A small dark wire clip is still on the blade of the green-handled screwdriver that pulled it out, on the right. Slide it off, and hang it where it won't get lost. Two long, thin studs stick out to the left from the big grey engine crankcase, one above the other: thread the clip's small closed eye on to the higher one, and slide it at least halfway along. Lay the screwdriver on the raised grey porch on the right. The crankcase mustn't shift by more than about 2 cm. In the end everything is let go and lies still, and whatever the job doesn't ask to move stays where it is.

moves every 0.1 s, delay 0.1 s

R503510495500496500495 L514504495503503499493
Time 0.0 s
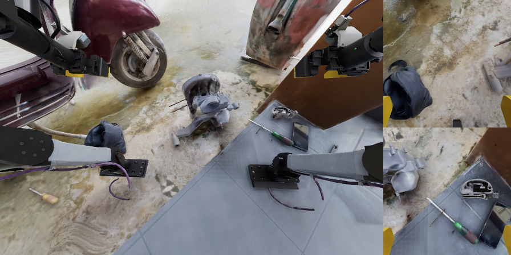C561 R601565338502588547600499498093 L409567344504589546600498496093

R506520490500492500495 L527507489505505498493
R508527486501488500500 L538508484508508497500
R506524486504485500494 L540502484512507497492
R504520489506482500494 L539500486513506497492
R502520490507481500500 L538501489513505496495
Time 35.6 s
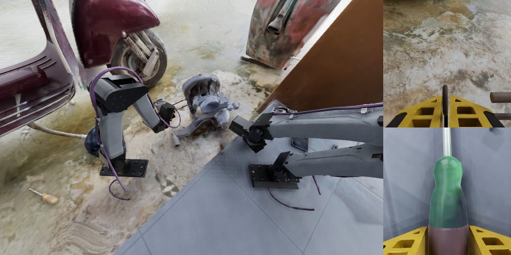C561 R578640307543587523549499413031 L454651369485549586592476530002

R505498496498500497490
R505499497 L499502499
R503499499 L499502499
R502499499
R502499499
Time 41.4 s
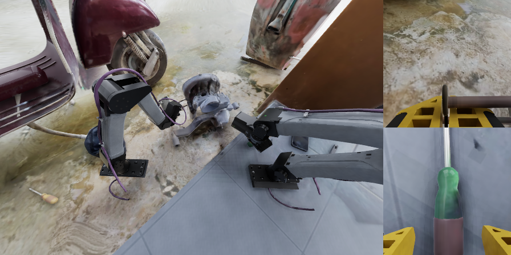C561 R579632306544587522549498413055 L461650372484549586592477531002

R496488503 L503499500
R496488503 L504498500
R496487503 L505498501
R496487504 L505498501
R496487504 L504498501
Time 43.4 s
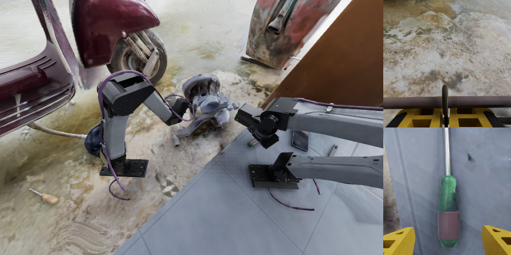C561 R579622306544587522549497413055 L471648375484549586592477530002

R496490503 L506499502
R496490504 L506498502
R496489504 L506498502
R496490504 L505499502
R496490503 L506499502
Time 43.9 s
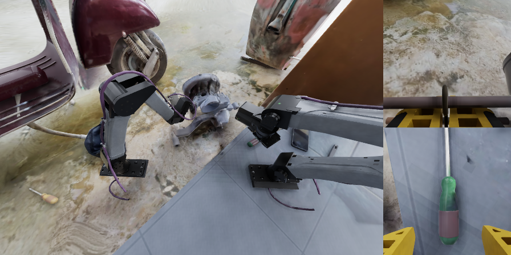C561 R579619306544587522549497413055 L474647376484549586592477530002

R497489503 L506499502
R497490503 L506499502
R496489503 L506499502
R496489503 L506500502
R496490503 L505500502
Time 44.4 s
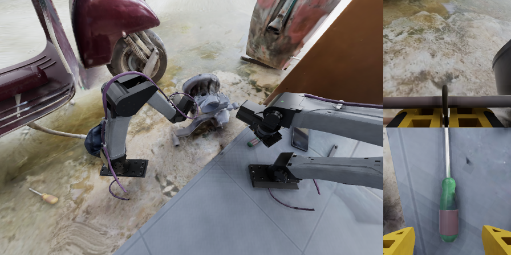C561 R579617306544587522549497413055 L477647377484549586592476530002

R497490503 L506500502
R497490503 L506500502
R497489503 L506500502
R496488503 L503501501
R496488503 L501501500
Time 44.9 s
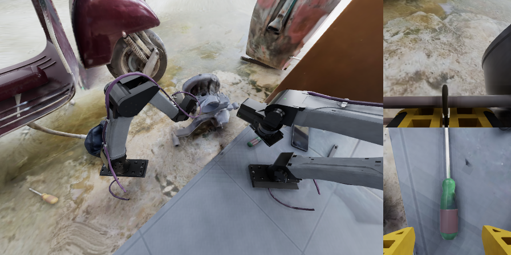C561 R579615306544587522549497413055 L480646378484549586592476530002

R497490503
R497492503
R497494503
R496495503
R496495503
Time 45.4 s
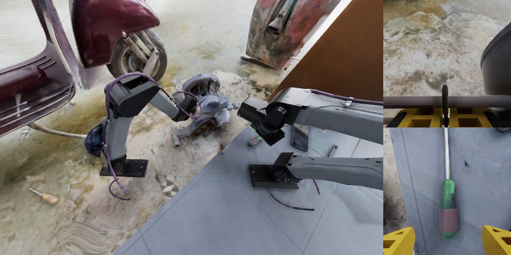C561 R579613306544587522549497413055 L480646379484549586592477531002

R496495503502499502500
R496495504502500502500
R496495503
R496495503
R496495503
R496495504502500502500
R496495504502500502500
R496496503
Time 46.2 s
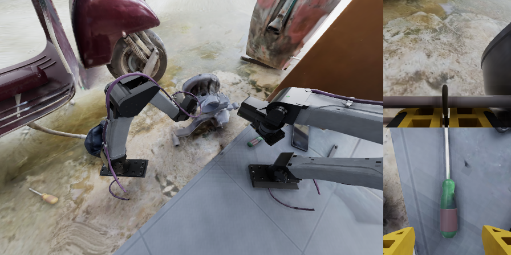C561 R579613307544587522549497413055 L480646379484549586592477531002

R497497502
R497497502
R497497502
R497497502
R498497502
R498497503
R497497503
R497497502
R497497502
R497497502
R497497503
R497497503
R497497503 L500501500500500500523
R497497502 L499501500500500500523
R497497502 L500500500500500500516
